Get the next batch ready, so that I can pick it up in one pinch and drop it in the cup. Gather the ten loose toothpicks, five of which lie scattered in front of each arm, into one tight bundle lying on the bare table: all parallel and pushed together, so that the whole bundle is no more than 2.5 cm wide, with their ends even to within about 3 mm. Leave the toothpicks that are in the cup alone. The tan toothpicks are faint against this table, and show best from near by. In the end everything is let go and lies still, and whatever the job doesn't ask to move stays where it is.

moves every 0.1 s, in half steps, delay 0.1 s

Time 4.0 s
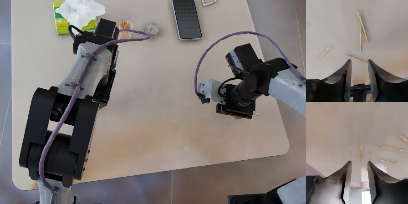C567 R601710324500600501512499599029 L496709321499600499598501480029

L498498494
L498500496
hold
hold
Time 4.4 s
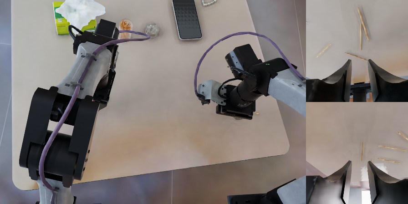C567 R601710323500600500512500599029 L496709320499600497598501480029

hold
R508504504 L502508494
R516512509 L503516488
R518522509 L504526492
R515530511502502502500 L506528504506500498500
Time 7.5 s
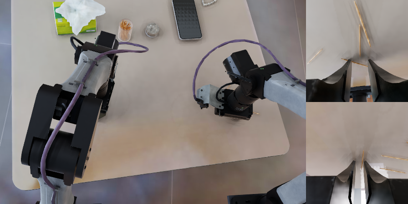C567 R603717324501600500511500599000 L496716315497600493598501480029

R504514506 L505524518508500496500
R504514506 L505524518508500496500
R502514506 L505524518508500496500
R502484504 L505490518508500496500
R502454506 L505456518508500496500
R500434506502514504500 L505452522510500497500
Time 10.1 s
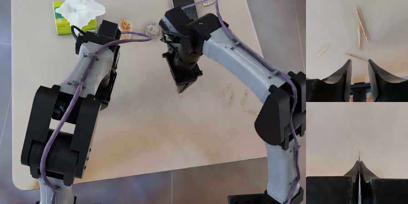C567 R555708339502600502595498531001 L497710320498600496598501480029

R470498492498528502500 L502496504
R468500496498528502500 L502498502
R468502496500526502500
R468500498500522504500
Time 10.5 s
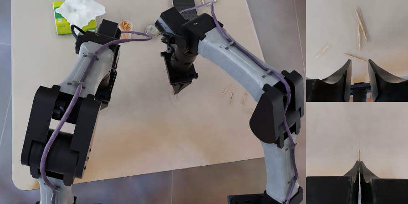C567 R554710339503600500598497519001 L497709320498600497598501480029

R470500498500520504500 L502504500
R472502500502518504500 L502508502
R472504500502518504500 L500514502
R474500502502514506500 L500514502
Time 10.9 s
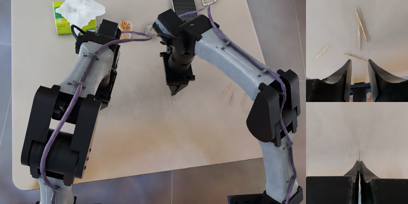C567 R553711339504600499599496511001 L497709320498600497598501480029

R474498502504510506500 L500514502
R476498501502506506500 L502514500
R478498501502504504500 L502514500
R480498499 L502514502
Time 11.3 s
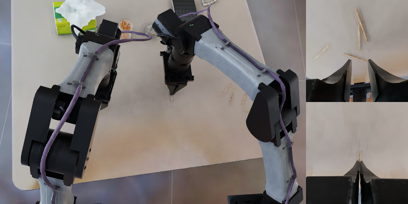C567 R552712339503600500600497507001 L497709320498600497598501480029

R480498499 L500512500
R480494501 L500512498
R484492503 L500510496
R490492503 L500508496
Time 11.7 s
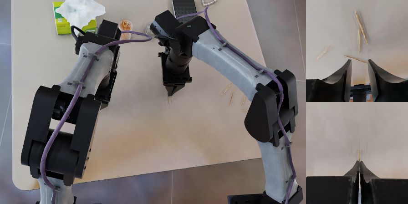C567 R550712339503600500600497507001 L497710320498600498598501480029

R496496502 L500506498
L500504498
L500504498
L498504498
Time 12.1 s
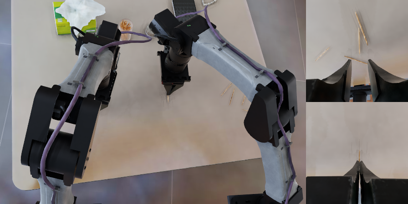C567 R549711339502600500600498506001 L497711320498600498598501480029

hold
hold
hold
hold
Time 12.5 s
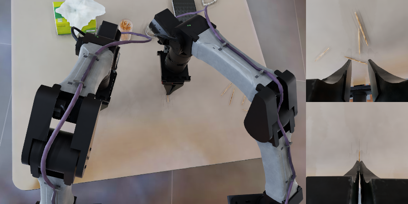C567 R549711339502600500600498506001 L497711320498600497598501480029

hold
L500510500500500500493
L502518502500500500493
L502522504
R502506500 L502518506
R500512500 L502512506
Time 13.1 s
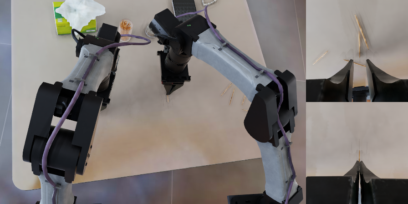C567 R549711339502600500600498506001 L497714320498600496598501480022

R500518500 L502510506
R500520500 L502508504
R502520498 L500510504
R504520494 L500512504
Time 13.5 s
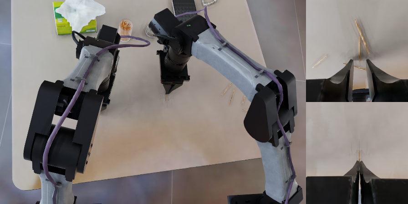C567 R549712340501600502600499506001 L497715320498600497598501480022

R506518492 L500508504
R506518492 L502506504
R507516490 L502504504
R507516490 L500504504
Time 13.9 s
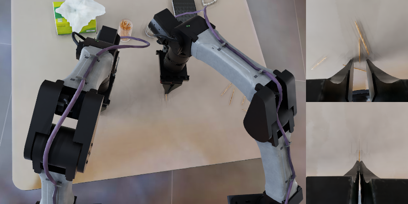C567 R548712340500600502600500506001 L497716320498600497598501480022

R509516490 L500504504
R506512492 L500504504
R504508496 L502504504
L502504504
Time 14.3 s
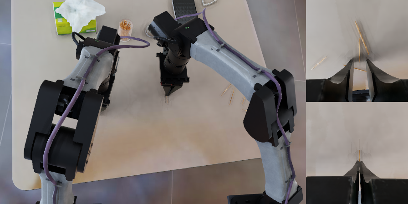C567 R549714339501600501600499506001 L497716320498600497598501480022

L500504504
L500504504
L500504504
L502504504
L502504504
R500500500500500500528 L502504504502500500478
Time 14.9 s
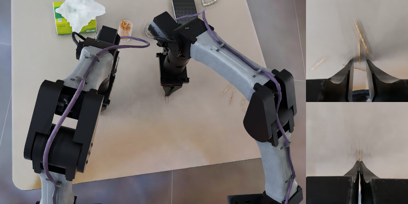C567 R549714339501600501600498506001 L497716320498600497598501480022

R500500500500500500528 L500504504502500500478
R500500500500500500521 L498504504502500500490
L494504504
L494504504
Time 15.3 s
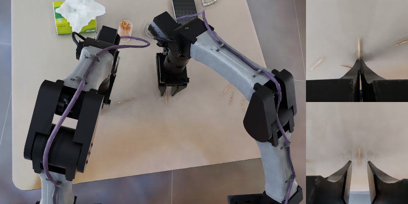C567 R549714339501600501600498506027 L498716320500600497598499480001

L496504504
L498504502
R500478500 L498480500
R500456500 L496456500
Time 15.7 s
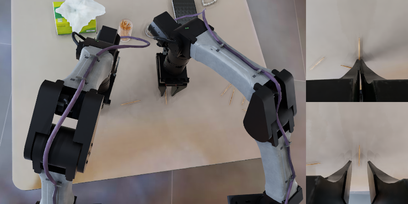C567 R549714339501600501600498506027 L498716320500600497598499480001

R504444498500488500500 L500436502500498502500
R508436498500478500500 L504418504502496502500
R531442492500464500500 L519410509502492500500
R553444487498452498500 L532414506502490500500
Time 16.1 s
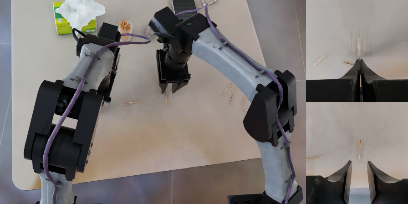C567 R550710340501600501599499513027 L498712322500600497598500481001

R577450484500448500500 L552430503500488500500
R593446483502448502500 L564444500500486500500
R586440495508456506500 L560458500498486502500
R580442511511458511500 L558468499496484502500
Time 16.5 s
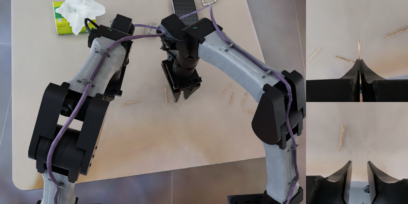C567 R562710334506600494593496536027 L507706324500600500599500483001

R577452513513456513500 L560476502494484502500
R572460508511458511500 L554476501494484502500
R576462508511456511500 L560474504496484502500
R576460510513454511500 L562472504496484502500
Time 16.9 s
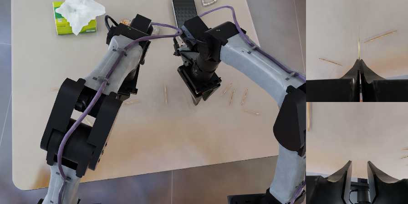C567 R574708332505600494585499552027 L516707326500600499599500487001

R572460510513458511500 L556472503496486502500
R576460510513456511500 L558472503496486502500
R578462511513454511500 L558472501496484502500
R572466508514458509500 L554474501496484502500
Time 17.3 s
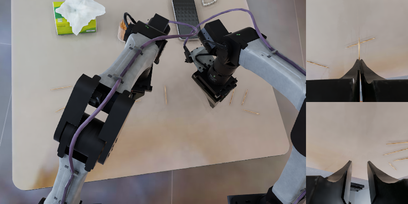C567 R587707331504600495574501568027 L526707328500600499600500491001

R576466506512456509500 L558474499496484502500
R578466507514454509500 L560474500494484502500
R574468506512456507500 L554474499494486502500
R576478506514456507500 L554480497494486504500
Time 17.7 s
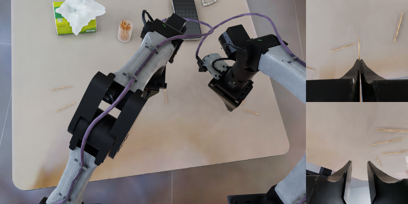C567 R600707329503600495560503580027 L535707331501600500600499496001

R576488508514454507500 L554486495494486504500
R574494504512456507500 L554488495494486504500
R568498510514452505500 L548498495494486504500
R553500515514448507500 L539502492494484504500
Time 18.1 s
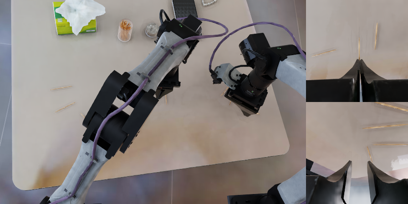C567 R612710326502600494544505590027 L544709332500600499600500500001

R537496516514456505500 L525498491496486504500
R525498519516462505500 L517500491496488502500
R517500521516468505500 L512500495498490502500
R513496519516476505500 L512500497498492500500
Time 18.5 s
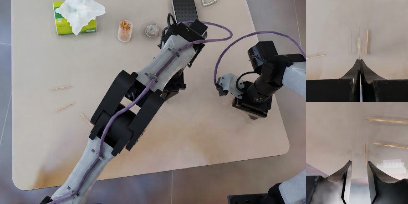C567 R617714325501600494526505596027 L547712332499600497600501504001

R509492525514486503500 L510502497500492500500
R504490526514492503500 L510502497
R502492526514496503500 L510502497
R503496518510498503500 L508498496
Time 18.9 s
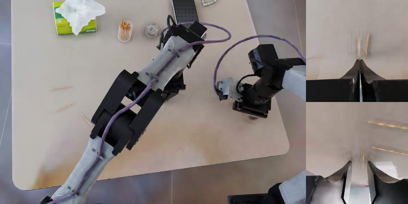C567 R617716327501600497520503598027 L547714332499600497600501506001

R503500512508498502500 L508494496
R506504506506498502500 L506494494
R506506502 L506494492
R506504502 L506492492
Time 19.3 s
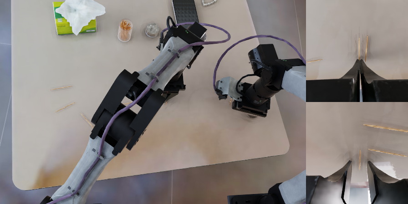C567 R617717328501600498520501598027 L548715332500600497600501506001

R506504502 L506492494
R506504502 L504492494
R506504502 L502492496
R506504500 L500492498
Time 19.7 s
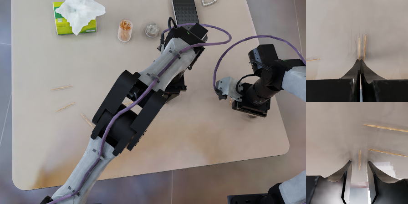C567 R617717328501600499520501598027 L549715332500600497600501507001

R506504500 L498492498
R506504500 L498492498
R506504500 L498492498
R506504500 L498492500
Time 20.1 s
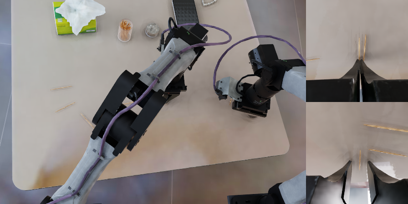C567 R617717328501600499520501598027 L548715331499600497600501508001

R506504500 L500492500
R506504500 L502494502
R506504500 L500496502
R506504500
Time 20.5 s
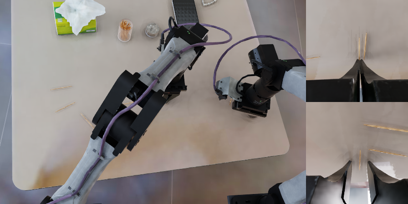C567 R617717328501600499520501598027 L548714331499600497600501508001

R506504500
R506504500
R506504500504500500473 L500498500500502500528
R506504500502500500473 L500498500500502500528
R504504494500500502486 L500498502500502500521
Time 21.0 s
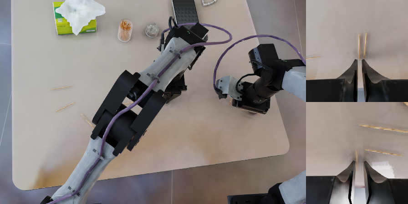C567 R617717331501600503519497598001 L548714331499600497600501508027

R503504482
R503504482
R503504482
R503504484
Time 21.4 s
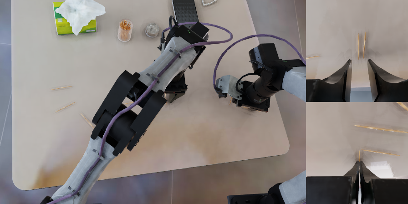C567 R617717331501600503519497598001 L549714331499600497600501508028

R503480484 L500482498
R503456482494502502500 L500460500
R501436484494510502500 L496450500500510500500
R497416488496520502500 L490454497498520502500
R478412505504534502500 L466464492496536504500
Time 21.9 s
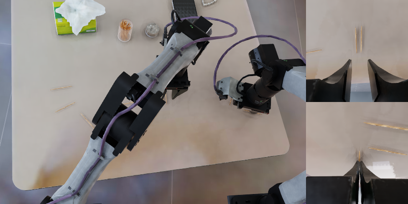C567 R617714328501600498521502598001 L549707333500600499600500505028

R461416508506546502500 L448468493496546504500
R440436504504550502500 L424480496496550502500
R420450503504550502500 L406482501498550500500
R428466500502542502500 L410482503500540500500
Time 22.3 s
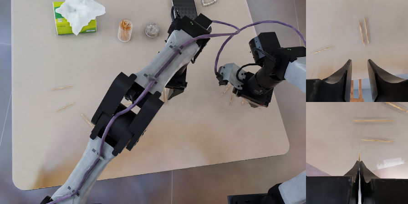C567 R610706331500600502539498592001 L541706331497600494598502482028

R428478500498544500500 L413478513506540496500
R428482502498548500500 L417482517508544492500
R434480506500542500500 L429486516508540492500
R427478508500544500500 L423488522510540493500
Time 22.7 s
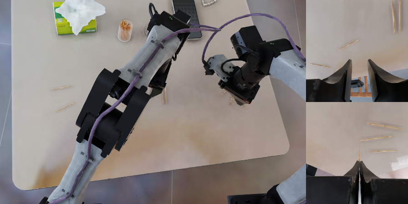C567 R599707332501600501555499584001 L527704330496600492594501465028

R425476508500546500500 L420490523510542493500
R431478508500542500500 L429490518510538493500
R428478504500542500500 L425490520510540493500
R426478504500544500500 L419490521510544493500
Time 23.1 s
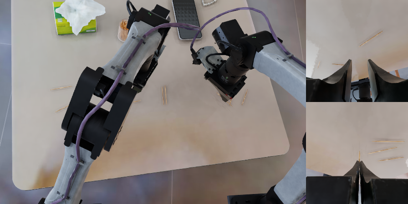C567 R588706334501600501569499573001 L516704331496600492586499450028

R434478504500540500500 L429490518510540495500
R428480504500542500500 L423490520510540495500
R426480504498544500500 L419492519510544495500
R432480504498540500500 L427492516510540495500
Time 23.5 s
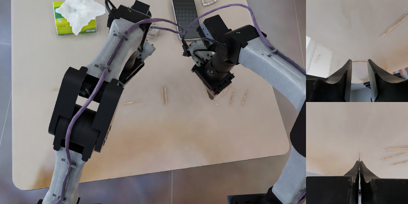C567 R578706336501600501580499559001 L504704333497600493576498435028

R428480504500542500500 L421492517510540495500
R426478500498544500500 L417492517510544495500
R434478500498540500500 L427492516510540497500
R430486500498540500500 L423502514510540497500
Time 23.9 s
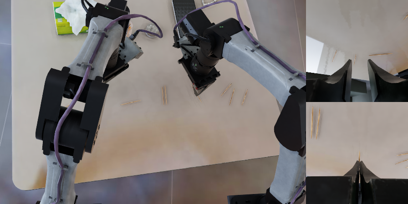C567 R566706338500600502589499545001 L491704334497600493563496422028

R428492498498542498500 L421512515510544497500
R434494500498538498500 L427514514510540497500
R438504498498542498500 L431520516512544497500
R452508497498546498500 L443520517512546497500
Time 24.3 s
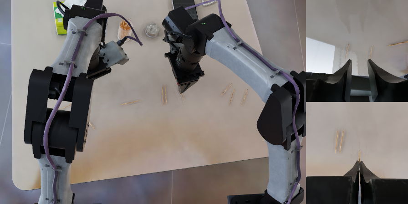C567 R556709339500600501596499529001 L480707334497600493548495413028

R464504498498540498500 L459514516512540499500
R474508498500534500500 L471518518512534499500
R478508499500528500500 L479520515512528499500
R482504499502522500500 L483518511512520499500
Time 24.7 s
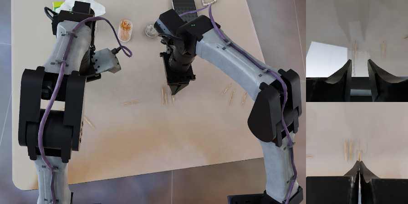C567 R553712339502600500599498513001 L476711335497600494532495405028

R484508499502514500500 L485516513510512499500
R486510499502508500500 L487514517512506499500
R488512499 L487514517510502499500
R490510499 L487518511508502498500
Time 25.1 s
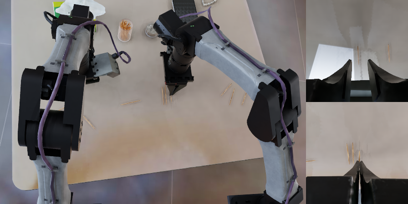C567 R552713339502600500600498508001 L475713337498600496527497404028

R490510497 L488522503
R490506497 L490526499
R490504497 L490528495
R490502499 L490522497
